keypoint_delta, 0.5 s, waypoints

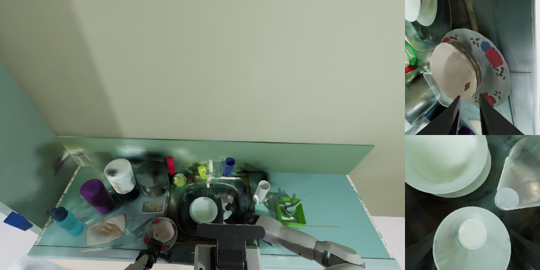R 178 1284 530, -47 77 43, 67 0 74, 73. L -228 1188 340, 6 82 56, -31 55 -77, 23. Camera 1305, 1 71 70, 100 -1 0

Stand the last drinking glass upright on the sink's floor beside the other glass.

R501502498525500530471500471 L496514506500497504497502497
